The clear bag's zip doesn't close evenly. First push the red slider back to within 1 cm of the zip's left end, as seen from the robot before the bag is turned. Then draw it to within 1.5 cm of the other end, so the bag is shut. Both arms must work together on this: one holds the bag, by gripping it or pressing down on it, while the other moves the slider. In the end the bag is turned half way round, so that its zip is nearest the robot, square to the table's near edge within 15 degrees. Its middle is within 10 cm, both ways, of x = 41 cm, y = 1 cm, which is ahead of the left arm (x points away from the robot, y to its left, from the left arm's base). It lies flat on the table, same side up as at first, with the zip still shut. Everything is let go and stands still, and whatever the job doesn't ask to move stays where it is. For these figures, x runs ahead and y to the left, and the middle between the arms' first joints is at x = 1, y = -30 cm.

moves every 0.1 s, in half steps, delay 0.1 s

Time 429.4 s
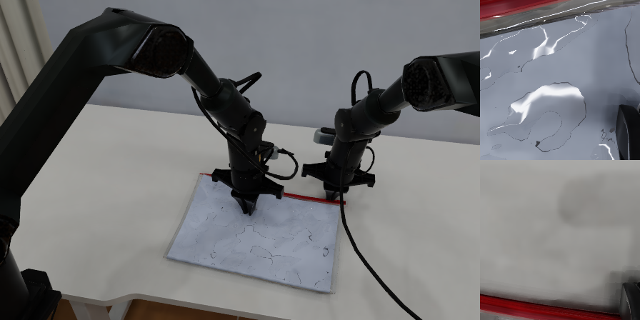C538 R548658414494597523599508490000 L505655400507600506591496459000

L489528504
L489528504
L489528504
L489528504
L489528504
R502506498489500498500 L489524504
R499510496478500494500 L489522504
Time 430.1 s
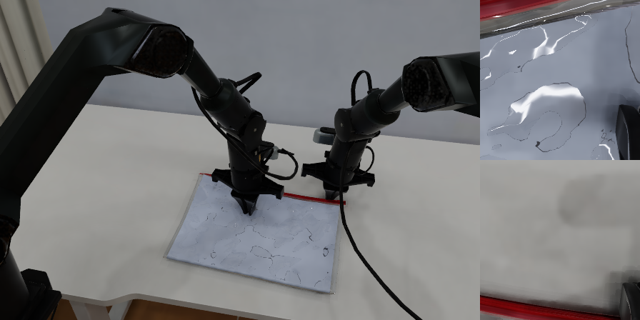C538 R548658415494597524599508490000 L505655400507600506591496459000

R498516480468498492500 L489520504
R499520462464498491500 L489518504
R503518432472496493500 L489518504
R509518407481492496500 L489520504
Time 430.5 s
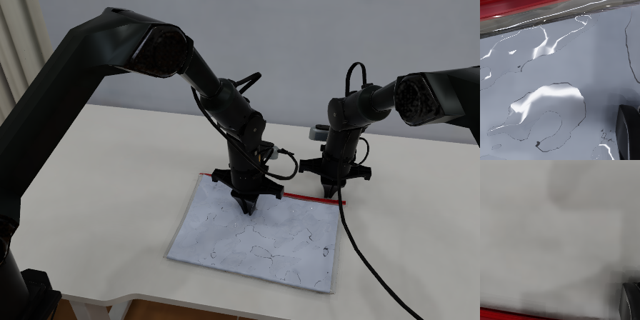C538 R547658416497599514599504491000 L505655400507600507591496459000

R507518389485488497500 L489518504
R506516383487486496500 L489520504
R499518368483482495500 L487520507
R491522357480480494500 L485520509
